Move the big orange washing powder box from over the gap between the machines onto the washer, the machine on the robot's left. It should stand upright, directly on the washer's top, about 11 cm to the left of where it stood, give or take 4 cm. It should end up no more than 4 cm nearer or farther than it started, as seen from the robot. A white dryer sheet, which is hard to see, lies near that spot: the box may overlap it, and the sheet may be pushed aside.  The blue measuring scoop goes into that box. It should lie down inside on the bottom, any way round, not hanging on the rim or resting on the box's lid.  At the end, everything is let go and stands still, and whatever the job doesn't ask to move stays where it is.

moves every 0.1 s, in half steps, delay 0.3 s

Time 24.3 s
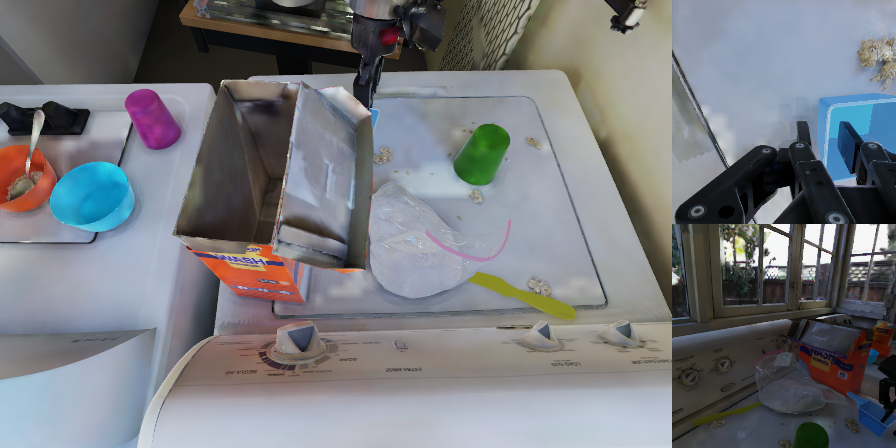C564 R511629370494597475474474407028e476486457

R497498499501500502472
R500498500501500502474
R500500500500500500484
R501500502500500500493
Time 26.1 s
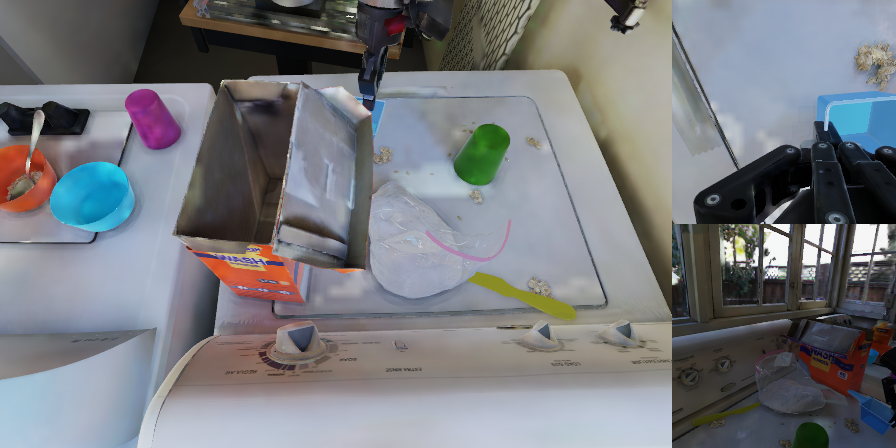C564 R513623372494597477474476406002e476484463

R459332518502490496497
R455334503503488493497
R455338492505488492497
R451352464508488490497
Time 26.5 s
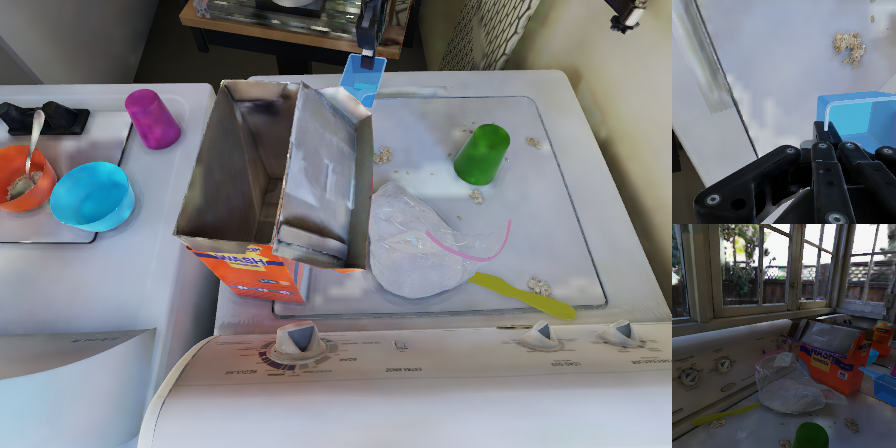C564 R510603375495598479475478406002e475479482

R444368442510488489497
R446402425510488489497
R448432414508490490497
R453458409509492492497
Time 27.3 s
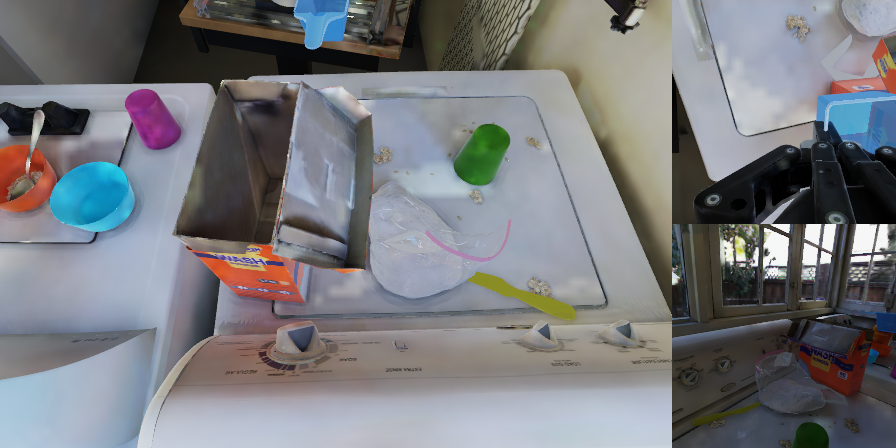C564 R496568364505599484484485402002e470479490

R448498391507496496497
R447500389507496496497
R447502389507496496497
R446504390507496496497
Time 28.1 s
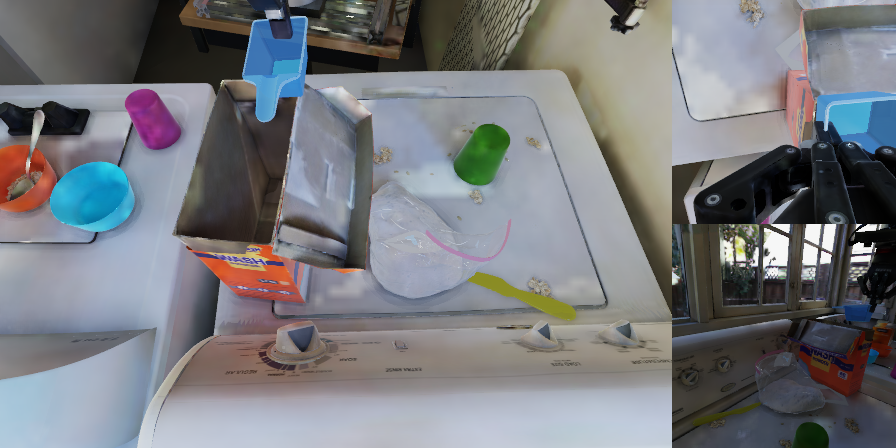C564 R483566339510599491490492401002e470483464

R468500442
R469500449
R469502453503500498497
R472502461
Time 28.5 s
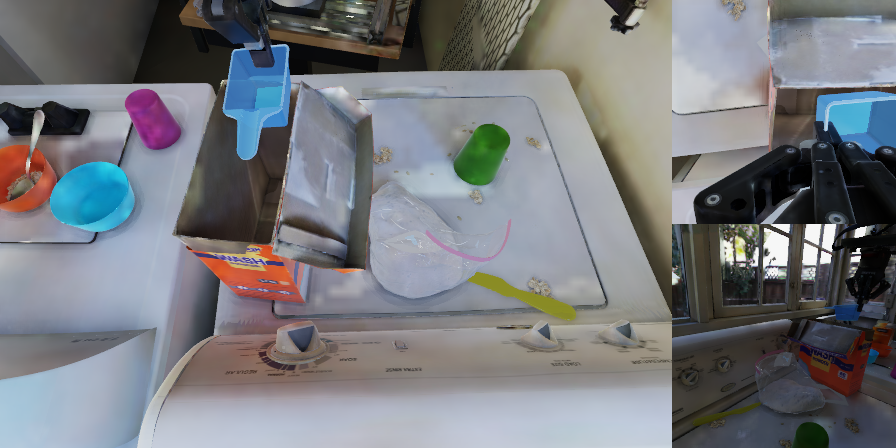C564 R480567329511599493492494401002e470487454

R473502463
R475502466
R476502468
R475502471503500501497
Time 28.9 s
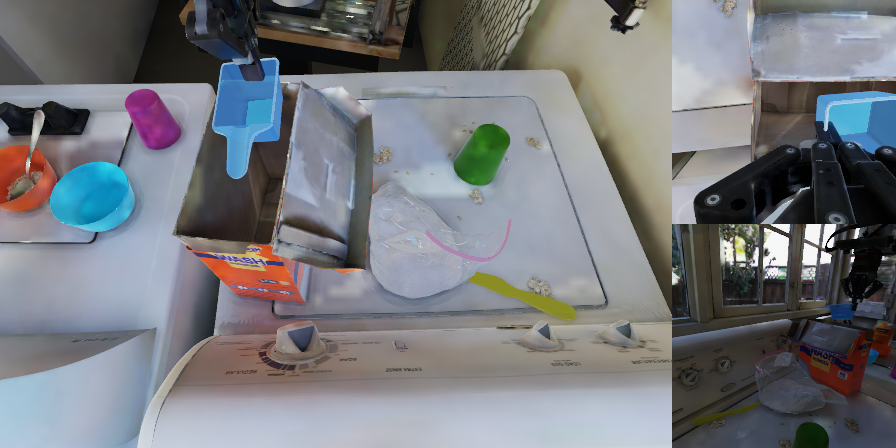C564 R478568325513599494492495400002e469490449

R476500475
R479500480
R481502484
R483502487
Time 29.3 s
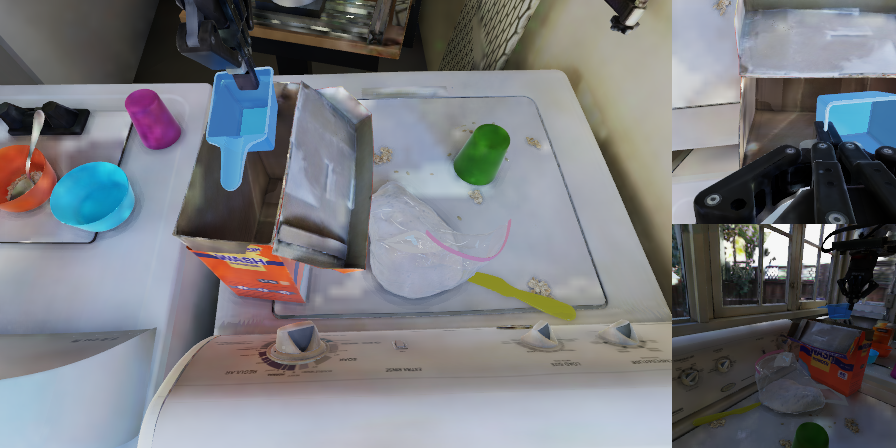C564 R476568322513599495493496400002e469492446

R482502490
R482500490
R485500490
R489502493
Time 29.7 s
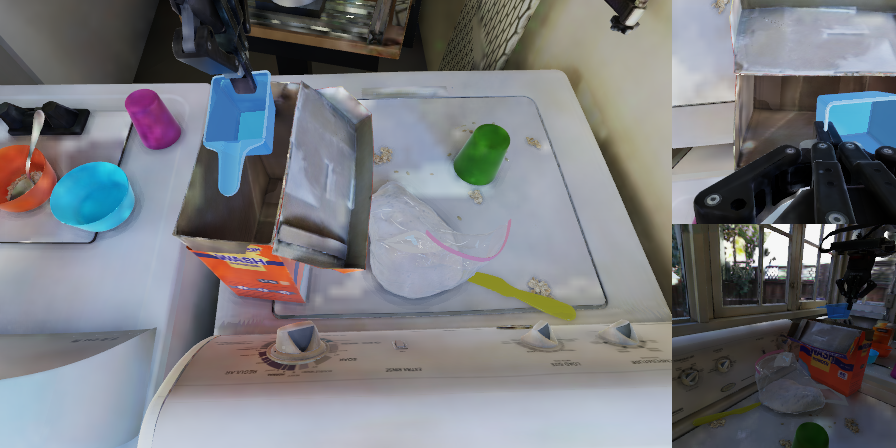C564 R476568321513599495494496400002e469493444

R495502496
hold
hold
hold
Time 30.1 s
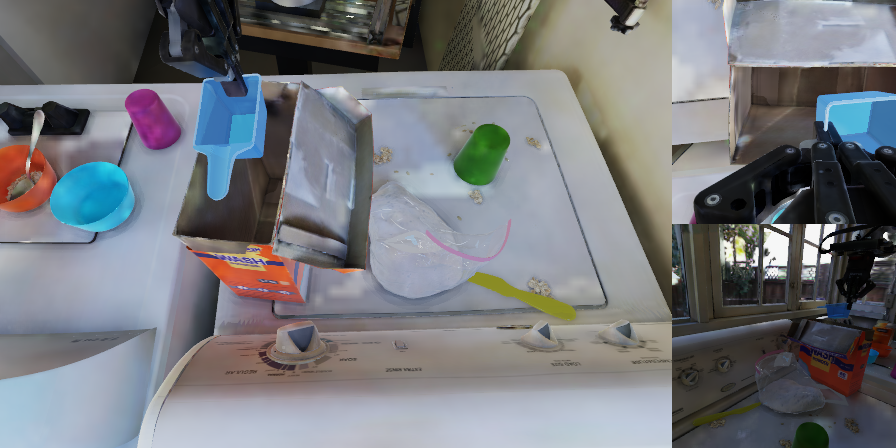C564 R474568320513599495493496400002e469494443

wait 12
R500526500
R499554498499502498497
R501582497
R500602493
R501604490
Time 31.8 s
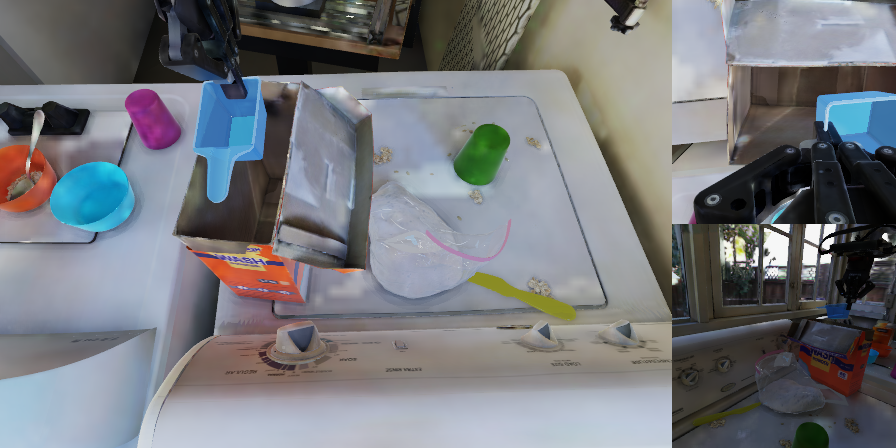C564 R474569320513599496493497400002e469494442

R503604489
R503602489
R504594491
R504596491
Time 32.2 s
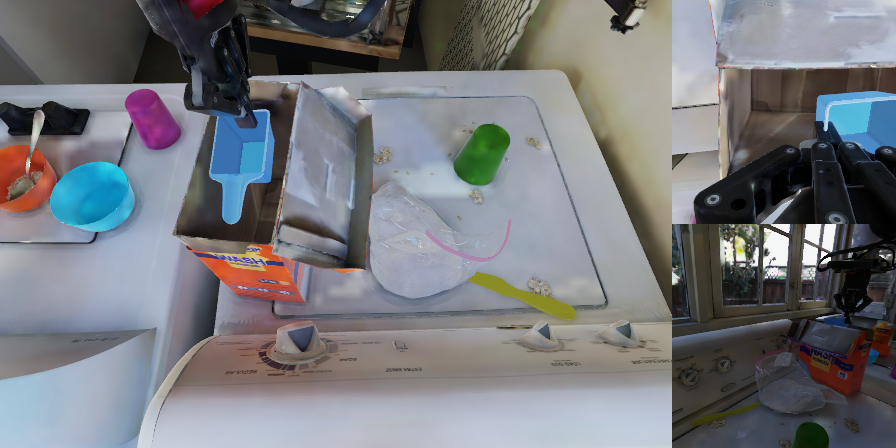C564 R474581320513599497492498400002e469495441

R504598491
R503594489
R504592488
R504582488
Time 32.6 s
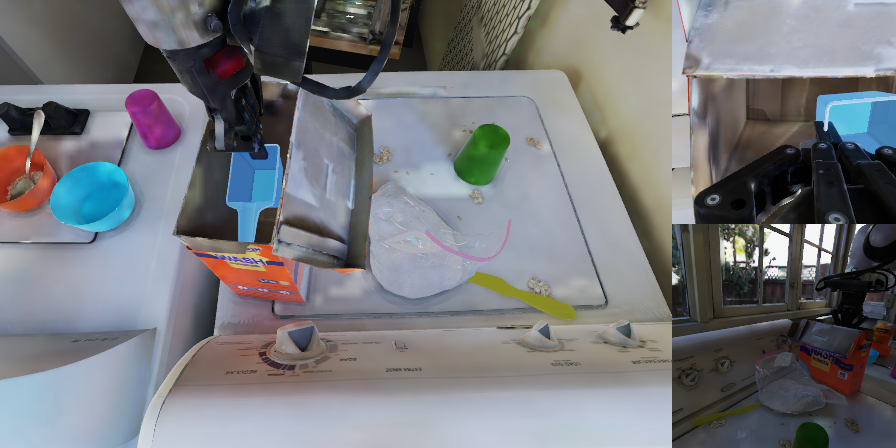C564 R475595320513599497492498400002e469498438

R505570490
R504558491
R501540490
R504532491
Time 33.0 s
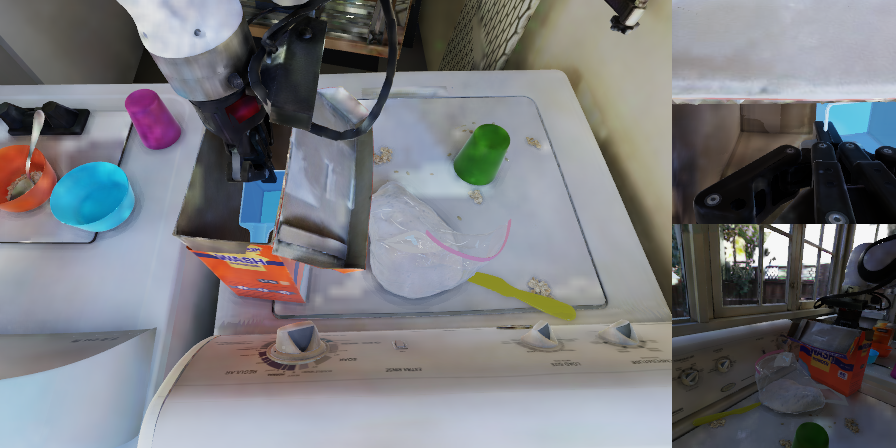C564 R476608319513599497492498400002e469501434

R504528491
R504528491
R505528492e508510490
R505530492e508510490
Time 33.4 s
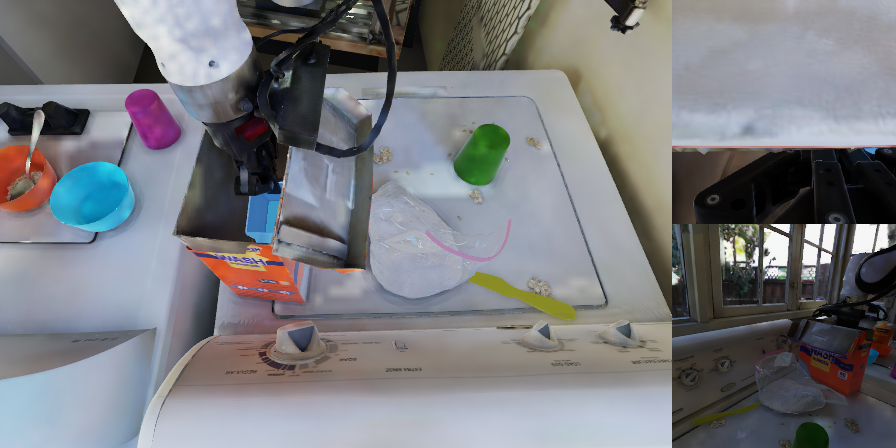C564 R477614319513599497492498400002e469503432

R505528492
R504528491
R502522492
R498518492
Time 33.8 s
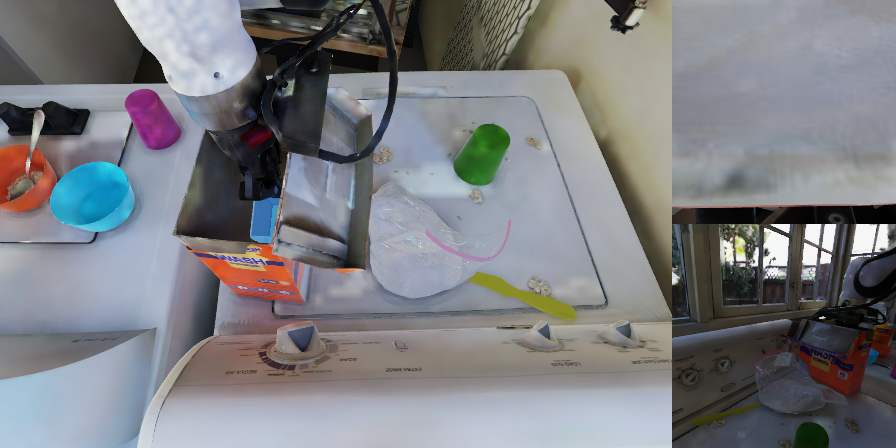C564 R478617319514599497491498400002e470504431

R496512493
R496510493
R496508493
R498508492
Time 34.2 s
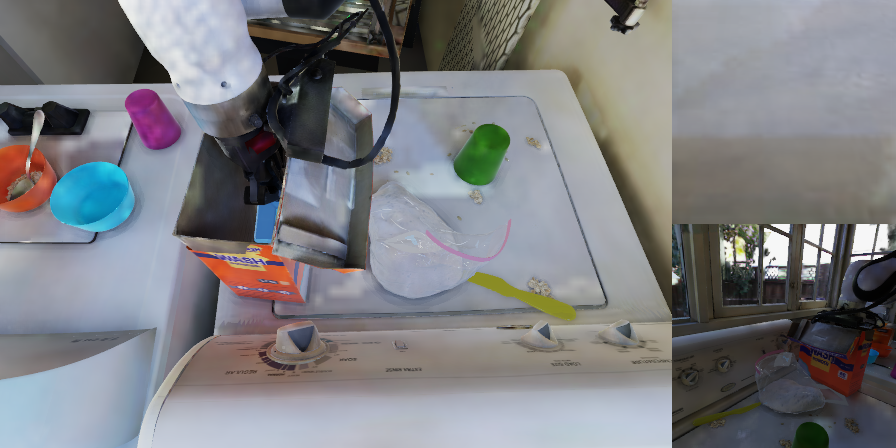C564 R478619319514599497492498400002e470505431

R497508495
R498508497
R499504498
hold
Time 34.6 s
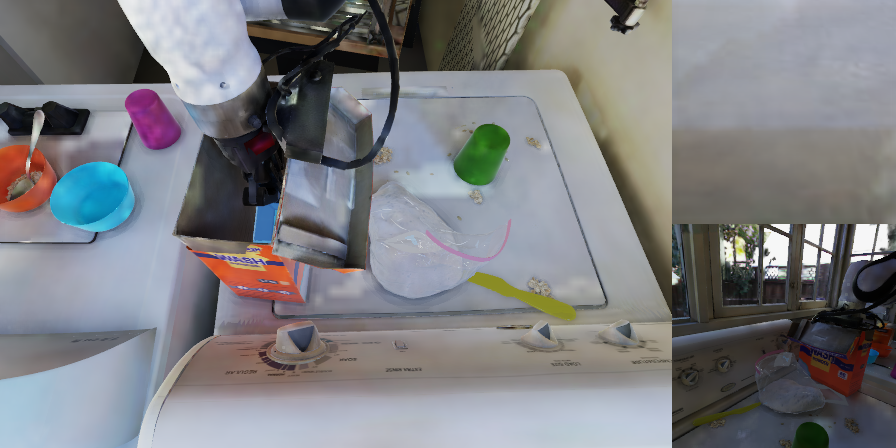C564 R478619318514599496492497400002e470505430

hold
hold
hold
R500498500500500500529
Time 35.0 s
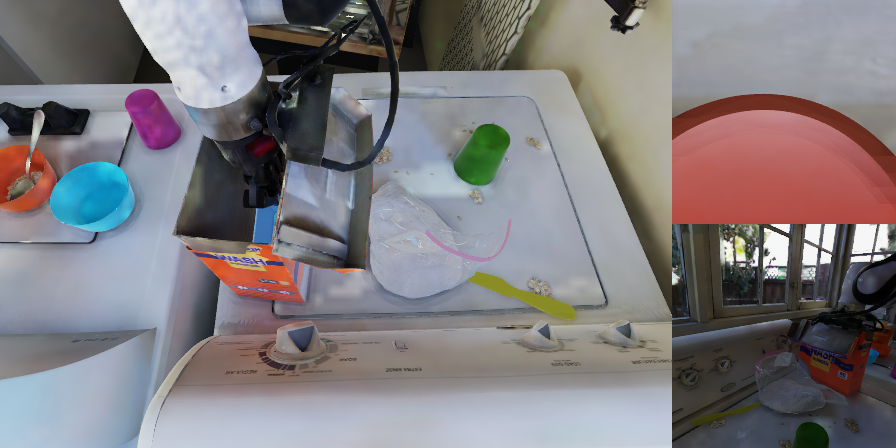C564 R478620318513599495492496400002e471505430

R500498500500500500529
R500498500500500500528
R500498500500500500519
R500498500500500500510
hold
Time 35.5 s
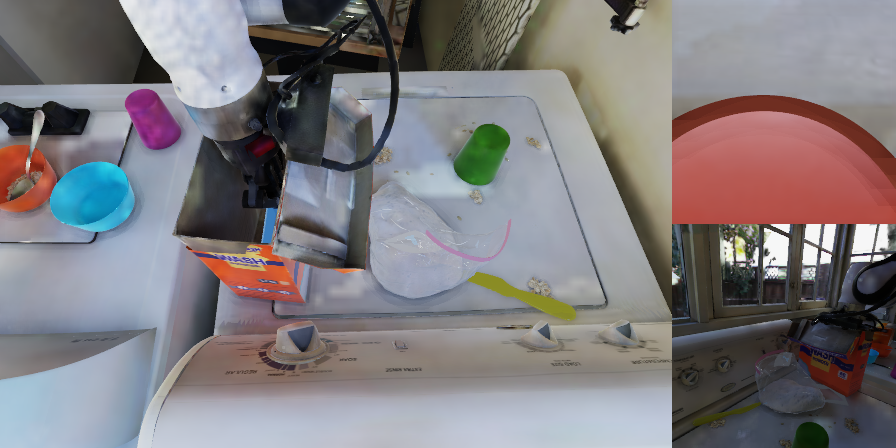C564 R478620318513599495492496400017e471505430

hold
hold
hold
hold
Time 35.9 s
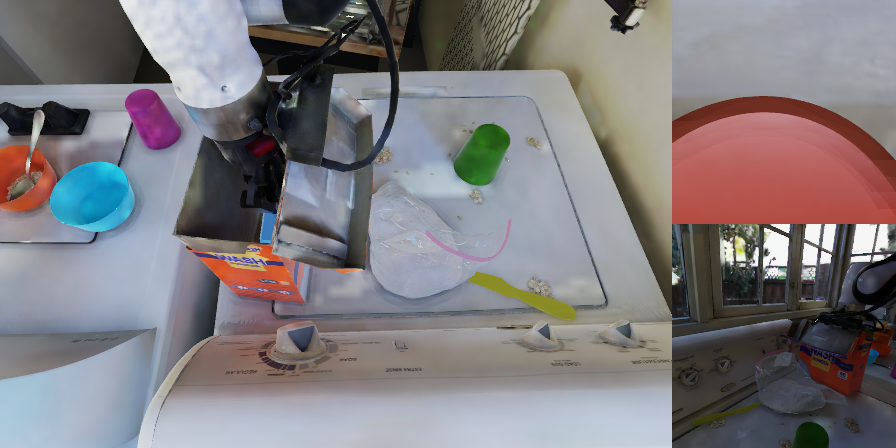C564 R478620318513599495492496400032e471505430

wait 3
R497454502
R492410502
R490372506
R487348513
R484342516
R481348519
R479354520505502504500
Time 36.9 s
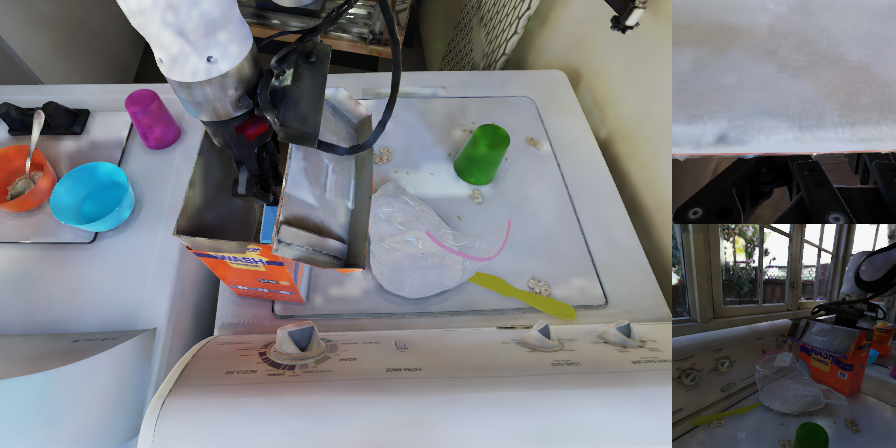C564 R477609317514599493492494400032e470502433

R477360521505502504500
R480376540506504506500
R479390559506504506500
R481432554507506508500
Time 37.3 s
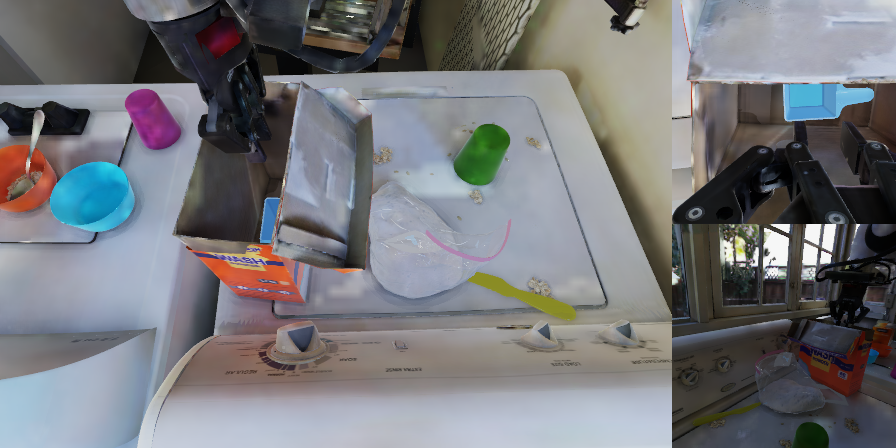C564 R476585318515599493493494400032e469495441

R483466541507506508500
R484496528507506508500
R485512521507506508500
R484516516507506508500
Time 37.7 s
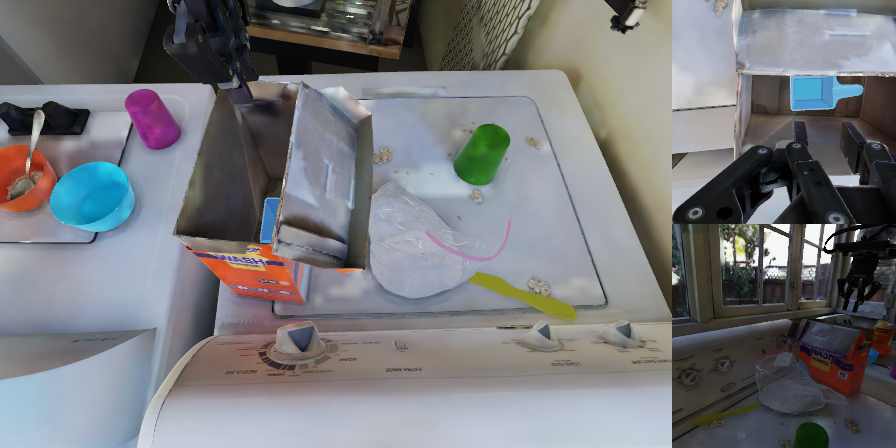C564 R476568322516598492494493400032e469491447

R483512515507506508500
R488508512504506507500
R492502507
R498500504
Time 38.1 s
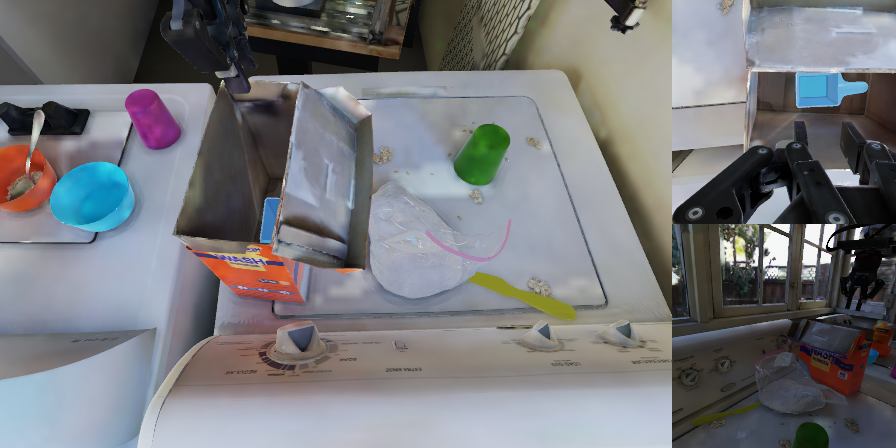C564 R475568324515599494494495400032e469490448

R502496503
R502496503
R501496502
hold
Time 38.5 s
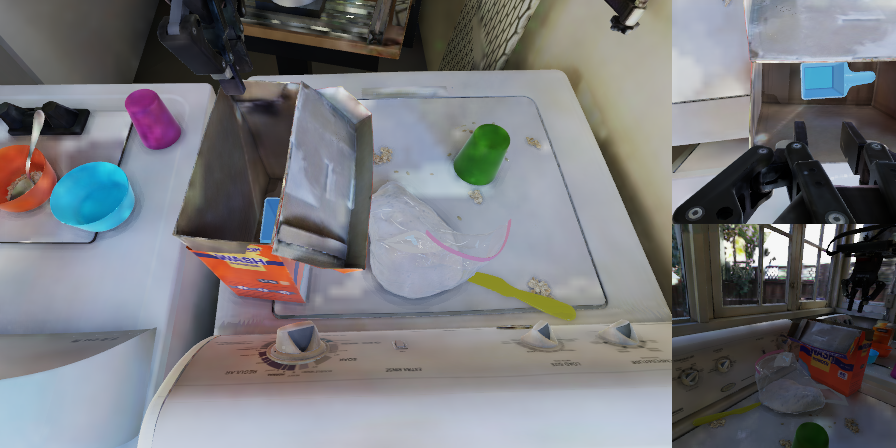C564 R473569325512599495491496400032e469490448

hold
hold
hold
hold
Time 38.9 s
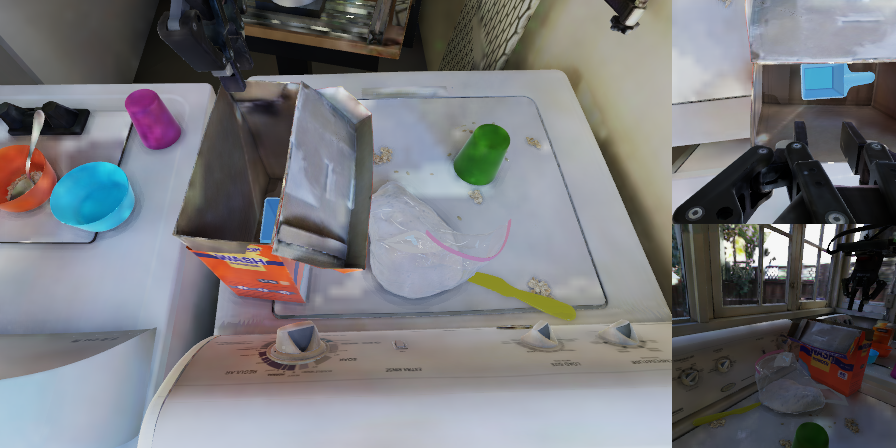C564 R474568325512599495491496400032e469490449

hold
hold
hold
hold
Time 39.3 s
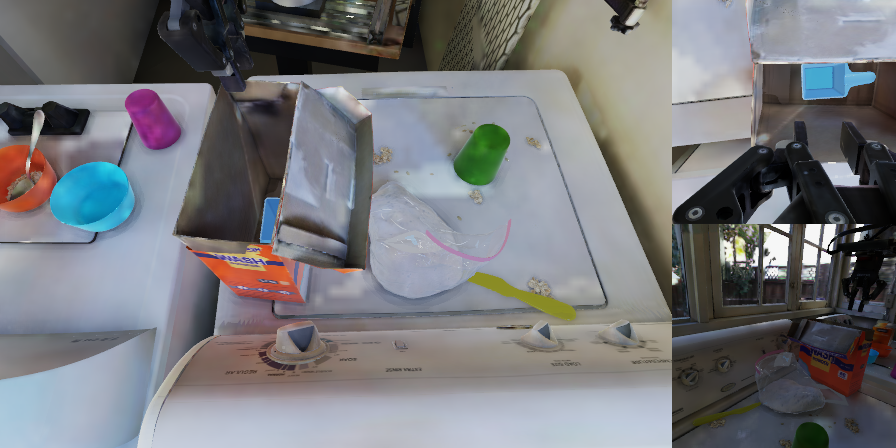C564 R474568326512599495491496400032e469490449

hold
hold
hold
hold
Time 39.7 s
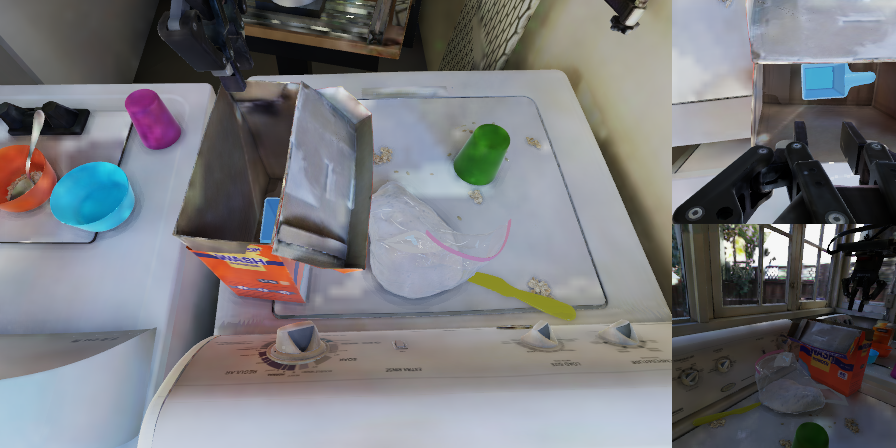C564 R474568326512599495491496400032e469490449

hold
hold
hold
hold
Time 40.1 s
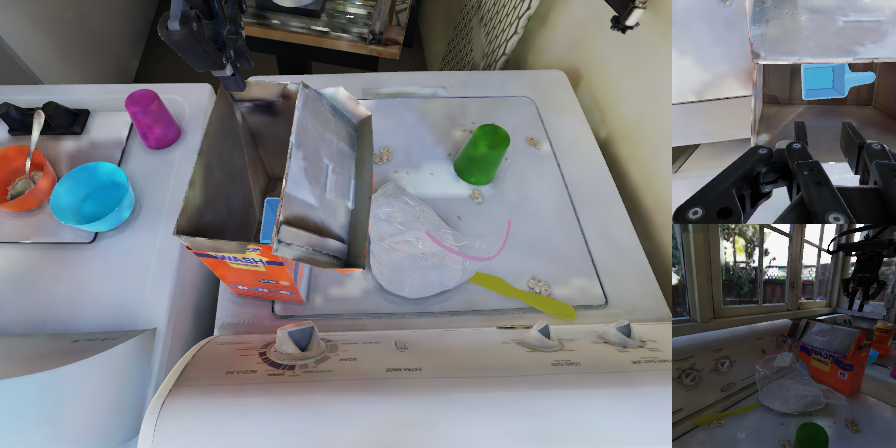C564 R474568326512599495491496400032e469490449

done
